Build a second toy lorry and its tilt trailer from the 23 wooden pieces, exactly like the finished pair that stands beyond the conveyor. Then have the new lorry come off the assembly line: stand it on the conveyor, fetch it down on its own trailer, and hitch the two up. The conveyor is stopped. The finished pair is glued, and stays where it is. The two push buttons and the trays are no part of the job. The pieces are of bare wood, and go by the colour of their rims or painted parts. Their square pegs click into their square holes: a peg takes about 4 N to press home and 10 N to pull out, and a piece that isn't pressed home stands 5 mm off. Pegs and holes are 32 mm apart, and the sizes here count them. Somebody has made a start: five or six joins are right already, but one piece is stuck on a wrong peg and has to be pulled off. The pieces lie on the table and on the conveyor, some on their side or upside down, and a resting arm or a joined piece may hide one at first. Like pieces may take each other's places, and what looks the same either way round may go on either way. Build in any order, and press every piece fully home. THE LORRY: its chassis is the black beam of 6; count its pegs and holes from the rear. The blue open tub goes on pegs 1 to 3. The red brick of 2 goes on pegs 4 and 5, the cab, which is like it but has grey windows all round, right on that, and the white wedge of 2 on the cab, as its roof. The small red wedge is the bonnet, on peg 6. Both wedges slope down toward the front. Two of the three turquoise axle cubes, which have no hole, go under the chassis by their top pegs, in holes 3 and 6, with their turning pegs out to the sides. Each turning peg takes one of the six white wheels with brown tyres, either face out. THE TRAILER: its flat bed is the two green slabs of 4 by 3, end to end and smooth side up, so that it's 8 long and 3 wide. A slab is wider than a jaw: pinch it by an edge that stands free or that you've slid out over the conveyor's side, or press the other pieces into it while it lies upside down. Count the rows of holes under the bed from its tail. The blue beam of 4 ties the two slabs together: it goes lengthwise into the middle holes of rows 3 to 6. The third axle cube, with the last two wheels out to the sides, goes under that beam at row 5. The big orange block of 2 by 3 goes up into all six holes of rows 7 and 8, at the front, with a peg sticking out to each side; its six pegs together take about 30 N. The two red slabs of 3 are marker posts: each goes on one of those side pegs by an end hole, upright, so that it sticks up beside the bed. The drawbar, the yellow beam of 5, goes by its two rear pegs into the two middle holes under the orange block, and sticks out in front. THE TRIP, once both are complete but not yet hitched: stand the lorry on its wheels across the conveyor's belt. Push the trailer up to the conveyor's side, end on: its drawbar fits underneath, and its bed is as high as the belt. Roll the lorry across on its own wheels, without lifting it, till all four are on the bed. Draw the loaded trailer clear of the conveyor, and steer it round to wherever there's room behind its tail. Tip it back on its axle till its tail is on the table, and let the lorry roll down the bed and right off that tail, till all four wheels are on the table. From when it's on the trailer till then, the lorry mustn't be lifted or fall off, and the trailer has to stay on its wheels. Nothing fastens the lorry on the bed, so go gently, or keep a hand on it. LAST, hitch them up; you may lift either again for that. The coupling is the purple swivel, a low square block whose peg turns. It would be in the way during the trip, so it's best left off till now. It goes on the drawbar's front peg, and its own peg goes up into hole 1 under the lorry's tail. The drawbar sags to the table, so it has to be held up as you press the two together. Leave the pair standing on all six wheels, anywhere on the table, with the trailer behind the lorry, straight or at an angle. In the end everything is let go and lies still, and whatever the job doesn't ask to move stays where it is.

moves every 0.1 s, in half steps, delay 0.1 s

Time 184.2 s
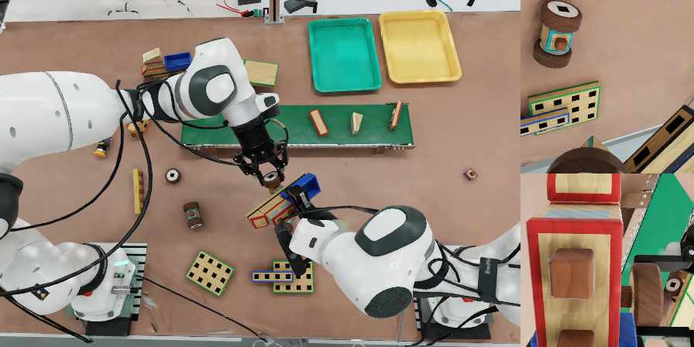C572 R512689297465571562465429561053e636585245 L501693307535570438592463510052e394591280

L492496500
L492498500
L492498498
L492498498
L492498496
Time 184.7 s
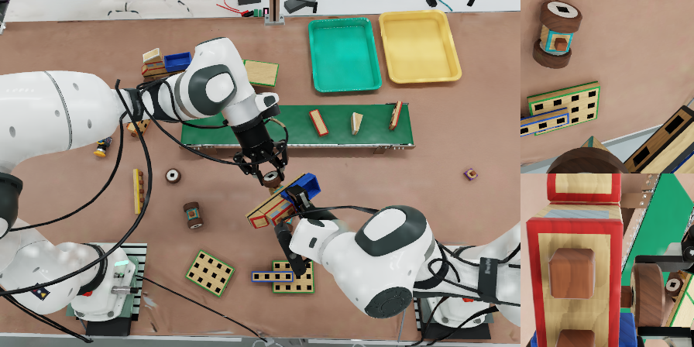C572 R512689297465571562465429561053e636585245 L501692307535570438592463510052e394591280

L492498496
L494496496
L494496496
L494496496
L494496498
L496498498
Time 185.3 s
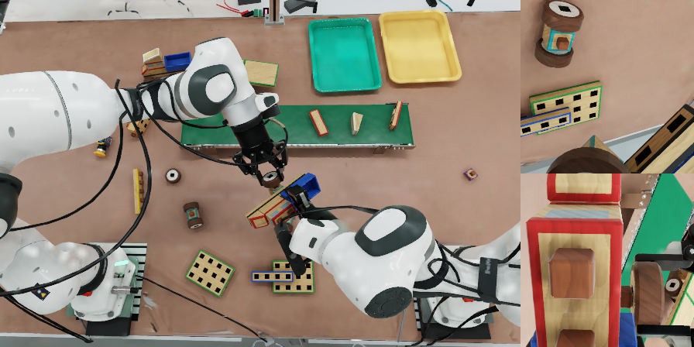C572 R511688297465571562465429561053e636585245 L500692307534571438593463509052e394591280

L496500498
L496502498
L496504498
hold
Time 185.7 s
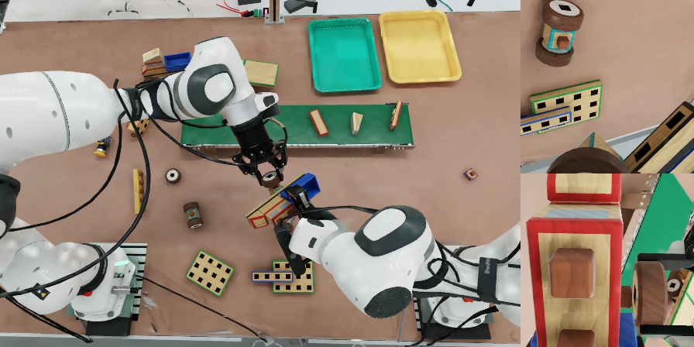C572 R511689297465571561465429562053e635585245 L500692306534571438593463509052e394591280

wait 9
L502498502
hold
L500496504
L500494506
L502492506
L502490506
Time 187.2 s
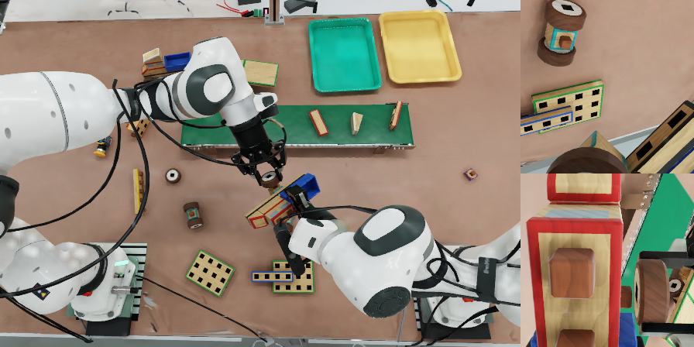C572 R511689297465571561465429562053e635585245 L499692307534571438593463509052e394591279

L504492504
L506494500500502502490
L508498498
L508500498
